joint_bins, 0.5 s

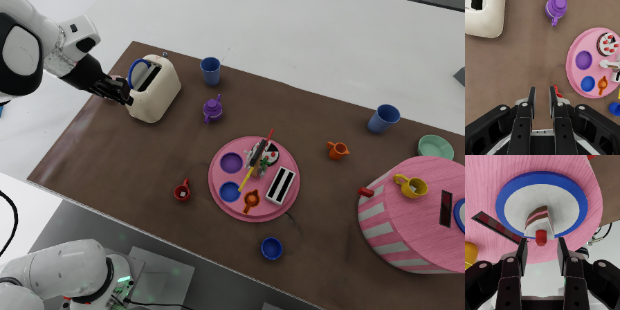R joints -22 25 -1 -71 9 66 16, 520 -569 243, -40 30 -86, -61 -80 0, 36. L joints 34 -39 -21 -127 -30 100 16, 428 399 345, 25 -22 -94, 8 -97 24, 20. Camera 151 -4 859, 40 16 -90, 36 -93 -1

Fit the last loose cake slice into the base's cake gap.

128 125 128 120 128 133 128 105 128 128 128 128 128 128 128 59
